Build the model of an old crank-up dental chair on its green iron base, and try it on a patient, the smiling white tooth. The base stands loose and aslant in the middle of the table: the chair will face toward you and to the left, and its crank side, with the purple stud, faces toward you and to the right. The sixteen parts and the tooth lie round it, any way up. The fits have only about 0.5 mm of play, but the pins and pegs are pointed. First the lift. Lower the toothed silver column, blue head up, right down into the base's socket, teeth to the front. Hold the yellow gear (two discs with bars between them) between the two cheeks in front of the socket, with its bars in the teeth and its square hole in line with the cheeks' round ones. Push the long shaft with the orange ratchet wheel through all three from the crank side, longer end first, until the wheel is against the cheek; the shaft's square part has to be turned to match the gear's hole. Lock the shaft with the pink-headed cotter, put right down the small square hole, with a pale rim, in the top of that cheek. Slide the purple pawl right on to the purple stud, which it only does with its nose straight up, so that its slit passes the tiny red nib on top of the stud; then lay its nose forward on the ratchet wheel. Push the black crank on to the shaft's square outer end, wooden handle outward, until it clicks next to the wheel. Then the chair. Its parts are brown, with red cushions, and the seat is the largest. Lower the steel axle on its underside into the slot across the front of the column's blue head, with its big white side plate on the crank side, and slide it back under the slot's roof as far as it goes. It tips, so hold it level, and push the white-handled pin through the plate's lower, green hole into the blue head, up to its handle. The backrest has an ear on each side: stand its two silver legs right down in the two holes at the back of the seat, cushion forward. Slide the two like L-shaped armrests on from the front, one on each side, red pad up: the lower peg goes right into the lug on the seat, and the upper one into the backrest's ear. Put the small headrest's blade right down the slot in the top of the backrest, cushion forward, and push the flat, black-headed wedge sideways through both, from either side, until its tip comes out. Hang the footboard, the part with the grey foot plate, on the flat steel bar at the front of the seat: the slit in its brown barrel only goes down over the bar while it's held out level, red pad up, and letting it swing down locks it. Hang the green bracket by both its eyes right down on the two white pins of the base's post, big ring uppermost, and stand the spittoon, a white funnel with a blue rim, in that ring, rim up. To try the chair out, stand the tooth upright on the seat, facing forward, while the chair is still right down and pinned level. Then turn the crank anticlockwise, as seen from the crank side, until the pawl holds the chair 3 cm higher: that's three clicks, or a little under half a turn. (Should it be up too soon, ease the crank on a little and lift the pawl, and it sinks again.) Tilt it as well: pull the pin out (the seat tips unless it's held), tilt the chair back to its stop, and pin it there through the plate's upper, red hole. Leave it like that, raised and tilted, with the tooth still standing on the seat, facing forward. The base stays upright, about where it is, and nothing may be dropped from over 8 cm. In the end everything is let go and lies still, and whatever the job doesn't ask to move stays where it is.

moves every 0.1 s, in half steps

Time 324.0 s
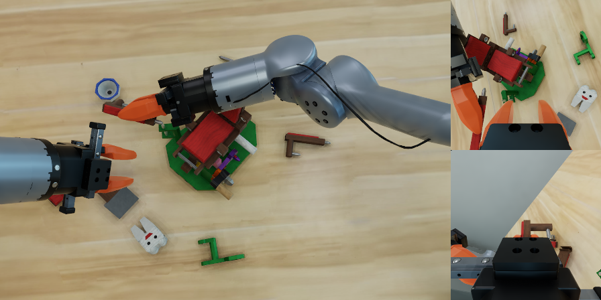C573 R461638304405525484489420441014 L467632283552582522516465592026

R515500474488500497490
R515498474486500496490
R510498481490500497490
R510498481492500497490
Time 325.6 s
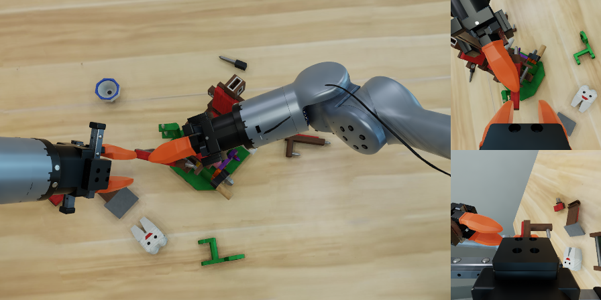C573 R472639287409533476477409465014 L467632283552582522516465592026

R505494489498500498490
R505496489
R503496488496500498490
R503498492
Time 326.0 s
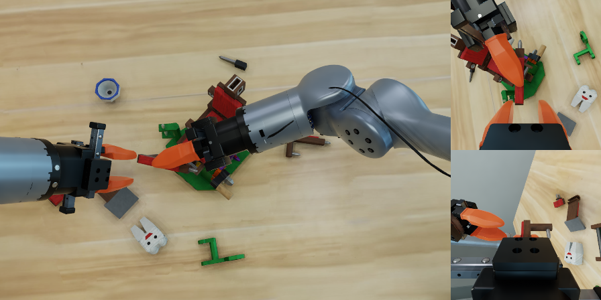C573 R474639285409534476475409467014 L467632283552582522516465592026

R503490488498498498490
R506482481499498496490
R507474479498498498490
R502482486
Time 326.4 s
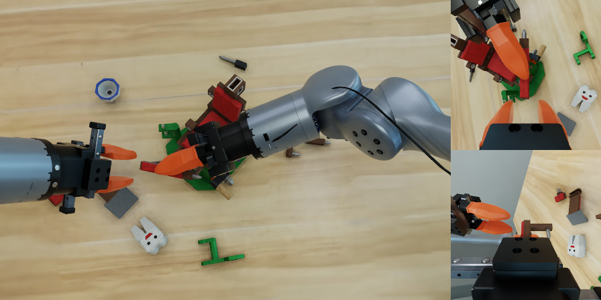C573 R475637282410536474472409469014 L467632283552582522516465592026

R499492494
R498496498
R498496498
R498496498
R498496498
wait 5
L506504501
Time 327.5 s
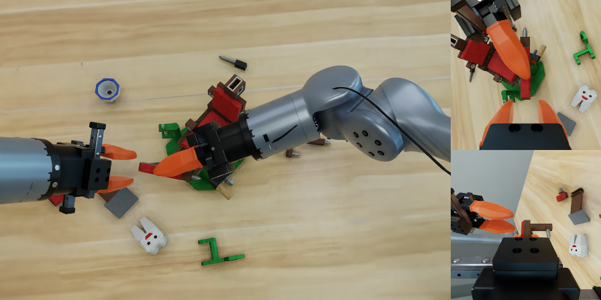C573 R475636282410536474473409468014 L468632283553582522516465592026

L510508501500498500500
L508514501
L508512501
L506508501
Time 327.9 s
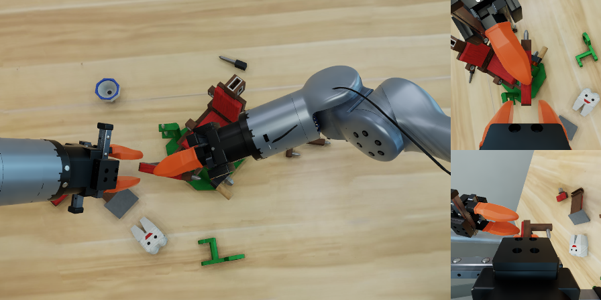C573 R475636282410536474473409468014 L469634283552582523515465592026

L504508501
L504510502
L504512502
L504510501
